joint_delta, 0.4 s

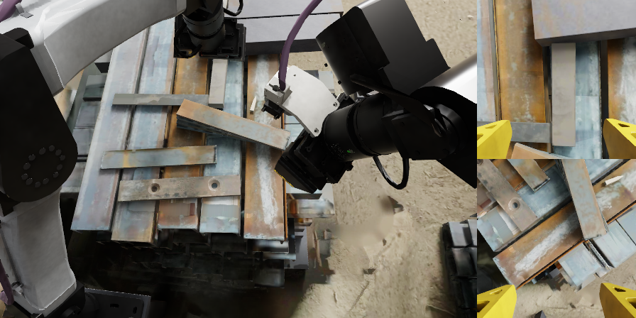R joints 38 81 68 -50 -10 -19, 249 -46 165, 24 41 -88, 86 -50 0, 60. L joints -24 123 107 -55 -14 -24, 466 116 107, 40 9 -91, 6 -100 -8, 67. Camera 52 -2 554, 41 9 -91, 11 -99 -5

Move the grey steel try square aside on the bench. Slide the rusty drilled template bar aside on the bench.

R560586523577449437499 L504513464543504509499
